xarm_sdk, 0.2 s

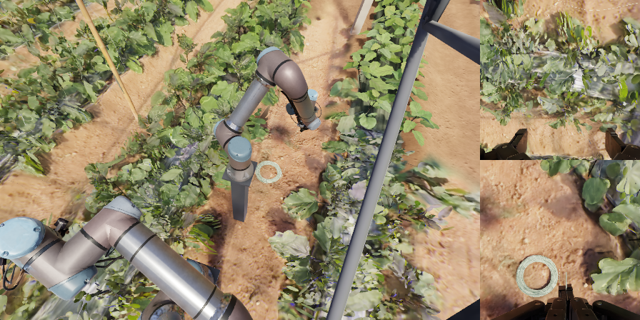R -286 -798 708, -4 1 -100, -75 66 4, 2. L 366 362 1214, 46 -1 -89, -1 100 -1, 88. Camera -215 348 1941, 17 -52 -83, -95 -32 0
right.set_servo_cartesian([-285.8, -798.3, 707.8, 177.6, -1.1, -131.5])
right.set_gripper_position(19)
left.set_servo_cartesian([365.9, 361.6, 1214.3, -179.2, 27.2, -178.9])
left.set_gripper_position(850)

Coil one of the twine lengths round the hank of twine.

right.set_servo_cartesian([-284.7, -814.2, 694.8, 178.0, -1.9, -131.9])
right.set_gripper_position(0)
